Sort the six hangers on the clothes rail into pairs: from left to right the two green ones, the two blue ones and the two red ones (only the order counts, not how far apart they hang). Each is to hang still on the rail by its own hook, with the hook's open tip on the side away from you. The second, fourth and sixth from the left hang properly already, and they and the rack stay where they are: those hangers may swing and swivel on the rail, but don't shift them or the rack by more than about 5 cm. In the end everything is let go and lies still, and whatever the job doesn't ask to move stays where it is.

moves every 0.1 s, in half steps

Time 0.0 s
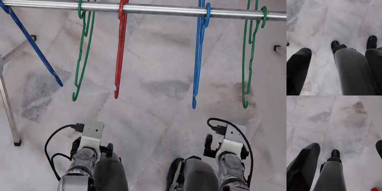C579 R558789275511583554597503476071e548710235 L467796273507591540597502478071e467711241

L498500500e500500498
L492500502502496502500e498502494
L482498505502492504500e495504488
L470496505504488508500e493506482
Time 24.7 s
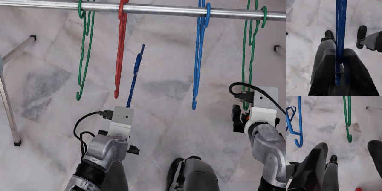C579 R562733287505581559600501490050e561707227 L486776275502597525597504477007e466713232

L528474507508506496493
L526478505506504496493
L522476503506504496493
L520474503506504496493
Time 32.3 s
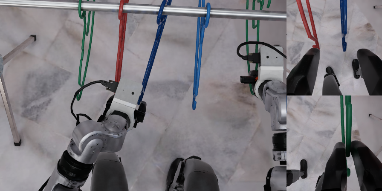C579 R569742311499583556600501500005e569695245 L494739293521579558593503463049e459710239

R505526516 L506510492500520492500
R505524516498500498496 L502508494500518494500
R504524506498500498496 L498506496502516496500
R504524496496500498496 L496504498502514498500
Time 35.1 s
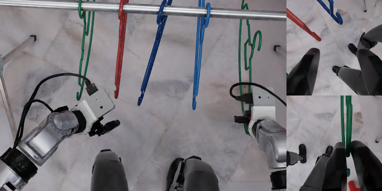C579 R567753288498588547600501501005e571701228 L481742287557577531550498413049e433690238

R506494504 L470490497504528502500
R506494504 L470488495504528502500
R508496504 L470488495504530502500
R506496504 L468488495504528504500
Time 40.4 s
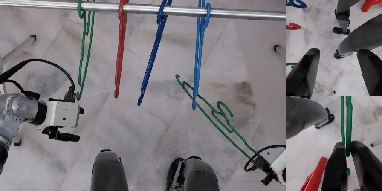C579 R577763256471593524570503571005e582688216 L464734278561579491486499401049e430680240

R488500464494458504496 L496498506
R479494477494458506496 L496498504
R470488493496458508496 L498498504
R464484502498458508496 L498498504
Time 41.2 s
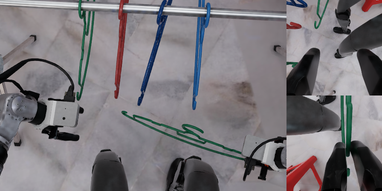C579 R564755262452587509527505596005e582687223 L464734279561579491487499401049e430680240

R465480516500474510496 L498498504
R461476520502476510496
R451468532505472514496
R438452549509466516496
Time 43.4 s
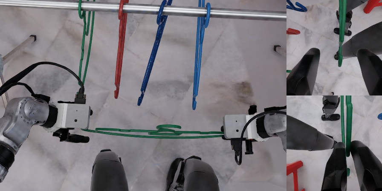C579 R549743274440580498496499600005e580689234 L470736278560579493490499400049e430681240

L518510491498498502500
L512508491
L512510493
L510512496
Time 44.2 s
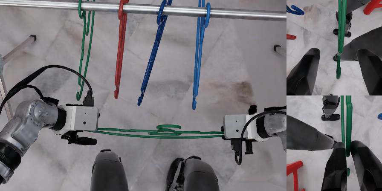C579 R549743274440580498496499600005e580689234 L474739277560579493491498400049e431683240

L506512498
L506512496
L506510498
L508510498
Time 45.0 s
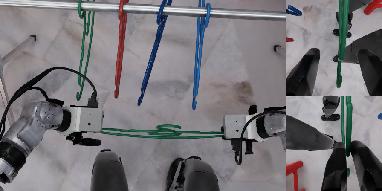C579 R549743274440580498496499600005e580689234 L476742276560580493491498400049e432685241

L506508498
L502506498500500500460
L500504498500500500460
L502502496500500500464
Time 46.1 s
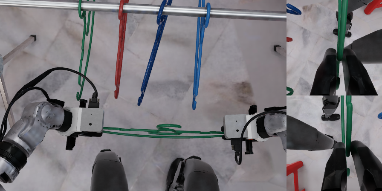C579 R549744274440580499497499600005e580689234 L476742276560580493492498400005e432686241

L502502498
L502502498
L502500498
L502500498
L504500498
L504500498
hold
L502500498
L502500498
hold
R500500500500500500532
R500500500500500500532
R502500500500502500523
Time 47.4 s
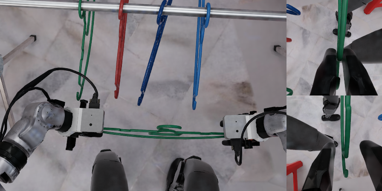C579 R549743273439580498495499600033e580689234 L476742276560580493491498400005e432686241

R502502500498502500505
hold
hold
hold
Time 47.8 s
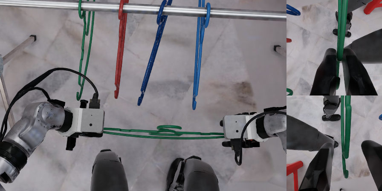C579 R549744273439580498496499600035e580689234 L476742276560580493491498400005e432686241

R510490502500502500515
R516480503500502500515
R520472503502502500509
R520470505
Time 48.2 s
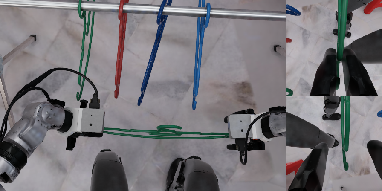C579 R551741273440580498496500600049e581687233 L476742276560580493491498400005e432686241

R520468503
R516476503
R510484502500504502500 L494508494500496502495
R506490500498508502500 L486516491498492504495
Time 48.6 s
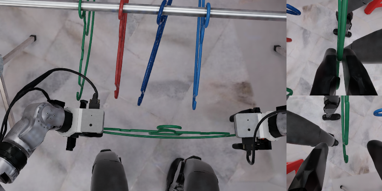C579 R553738273439579498497500600049e583685232 L476743276560580494492498400005e432686241

R508492498498510500500 L477524487496490506495
R508492498500512500500 L475526487494490506495
R506492498500512500500 L473528485494490508495
R506490500500514500500 L473526485494490508495
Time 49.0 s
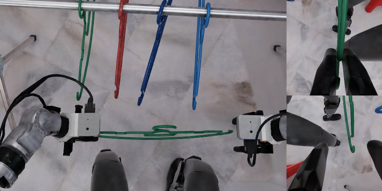C579 R554737272439579500502502600049e584683230 L472747274557582495497496400005e431686239

R506490500500514500500 L471526485494490508495
R506492500500510500500 L477520489496492506495
R504494504 L477520487496492506495
R504496506 L477522485496490506495
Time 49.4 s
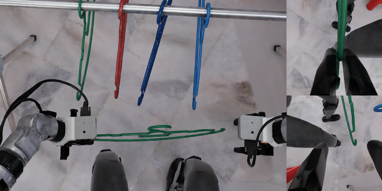C579 R554736271439579502506502600049e584682229 L469750272555583496502494400005e431686238

R504498504 L471526483494488508495
R504498504 L471526483494488508495
R504498504 L469526483494488508495
R504498504 L469526481492488510495
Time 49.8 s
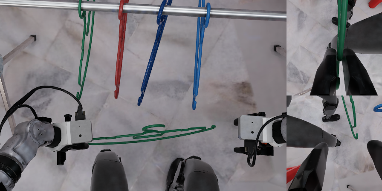C579 R555736271439579502506502600049e584682229 L465754270552585498509492401005e431686236

R504498504 L471524483494490508495
R504498504 L471524483494490508495
L469526481494488510495
L471526481494486510495
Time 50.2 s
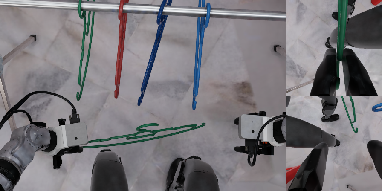C579 R555736272439579503507502600049e584682229 L461757268549587499515491402005e431687234

L471528479492486510495
L469528479492486508495
L469528479492486508495
L477520483494490506495
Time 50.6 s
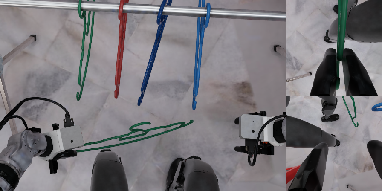C579 R555736272439579503507502600049e584682229 L457761266544590501523490403005e431687233

L479518483496490506495
L477520479494488508495
L471524477494486508495
L469526479494484508495
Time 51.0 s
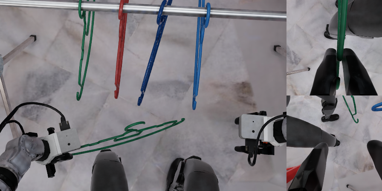C579 R555736272439579503507502600049e584682229 L454763264540591502529490405005e431688232

L469526479494484508495
L477520481494486506495
L475520481494486508495
L473522479492484508495
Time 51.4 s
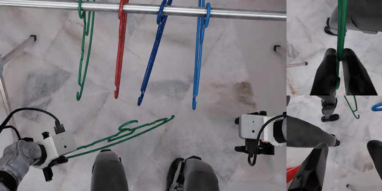C579 R555736272439579503507502600049e584682229 L450766262537593504536490407005e431689231

L469524479492480508495
L467524477492480510495
L469522479494482510495
L469522479494480510495
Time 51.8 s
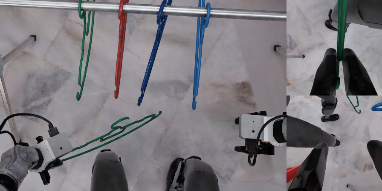C579 R555736272439579503507502600049e584682229 L446770260531595506545490411005e432690230

L469524481494478510495
L465524480494476510495
L465524480494478510495
L463522482494476510495
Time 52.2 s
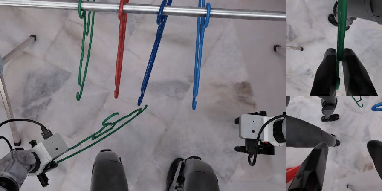C579 R555736272439579503507502600049e584682229 L442773259526596508556492417005e432692229

L463522484493472512495
L461522484493470512495
L471516483494480508495
L469514487496478508495
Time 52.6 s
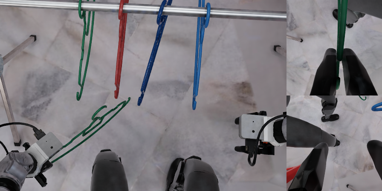C579 R555736272439579503507502600049e584682229 L437775259520597511566495425005e433693229

L466512491496472510495
L468512491496470510495
L466506497498470510495
L468502505500468508495
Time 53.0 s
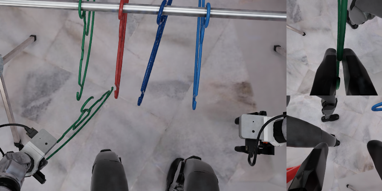C579 R555736272439579503507502600049e584682229 L433776260513598515577499437005e434694229

L470500505500470506495
L478494507502474504495
L484488511504478502495
L491484514504480500495
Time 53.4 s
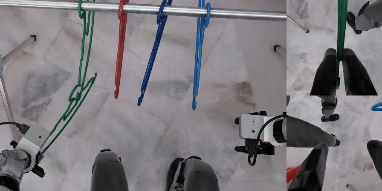C579 R555736272439579503507502600049e584682229 L431775264509598520586502448005e434694229

L491482516504482500495
L488484511504484500495
L493482512504486500495
L495482512504486500495
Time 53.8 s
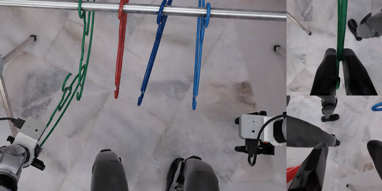C579 R555736272439579503507502600049e584682229 L431771268508596525590504456005e433693229

L497480512504488498495
L497480512506488498495
L497478514506488498495
L499478516506488498495
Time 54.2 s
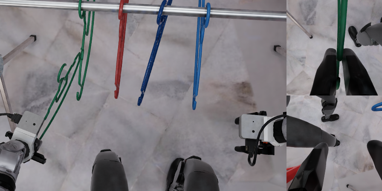C579 R555736272439579503507502600049e584682229 L431767273508595531592504461005e432692228

L497482512504490498495
L496484510504490498495
L498482510504492498495e500500490
L499478512506492498495
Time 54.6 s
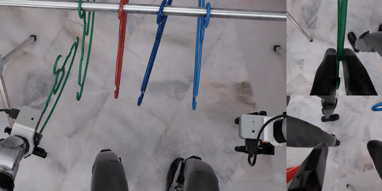C579 R555736272439579503507502600049e584682229 L432764276509593535594503466005e432691228

L499476516508492500495
L499476518508492500495
L499476518506490498495
L501476516506490498495
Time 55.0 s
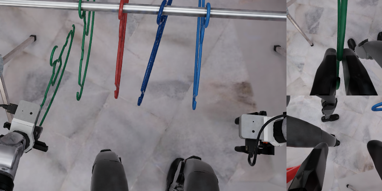C579 R555736272439579503507502600049e584682229 L433760280508591540595504471005e432691227

L498482510504492498495
L501480512506494498495
L499480512506494498495
L501476514506492498495
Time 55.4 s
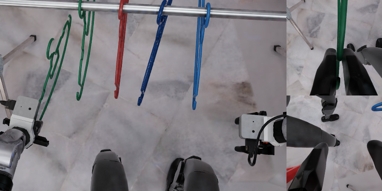C579 R555736272439579503507502600049e584682229 L434756283509589545596504474005e431690227

L501474516506492498495
L501474516506492498495
L501474516506492498495
L501474516508492498495
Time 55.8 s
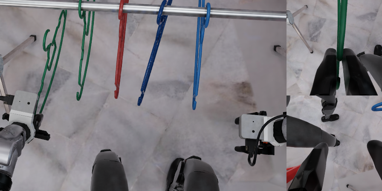C579 R555736272439579503507502600049e584682229 L435752287508587549597503478005e431690227

L501478512506494498495
L500480510506494498495
L500482508504494498495
L500482508504494498495
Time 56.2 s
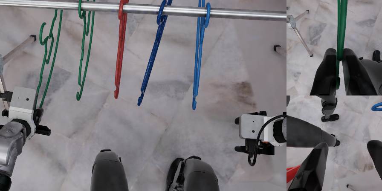C579 R555736272439579503507502600049e584682229 L436748289508585553598503481005e431689227

L500484508504496498495
L498486508
L498486506504496498495
L498486506
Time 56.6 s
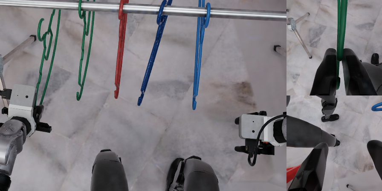C579 R555736272439579503507502600049e584682229 L436746291508583555598502483005e431689227

L498486506
L498490504502496500495
L498490504
L498490506504496500495
